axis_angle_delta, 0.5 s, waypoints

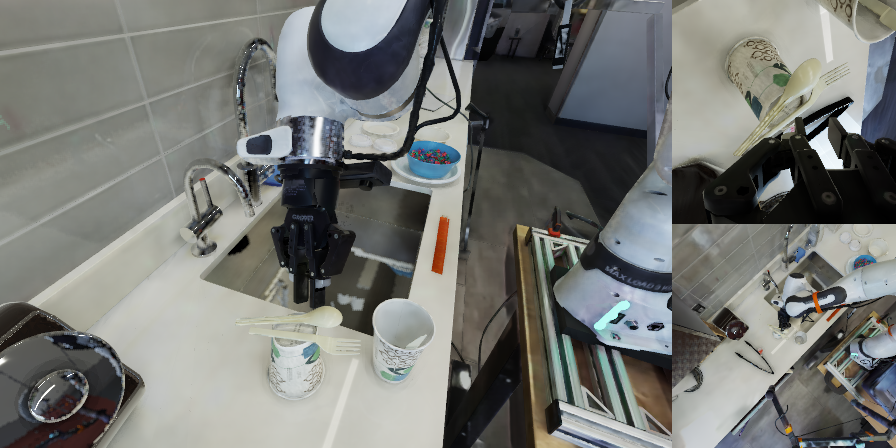R 448 315 167, -24 51 -82, -87 26 42, 29. Camera 326 568 500, 27 -75 -61, -93 -38 5

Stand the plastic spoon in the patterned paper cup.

position: 8.2 3.9 0.6; rotation: -0.70 -0.02 -0.71 39.3; gripper: 2.8
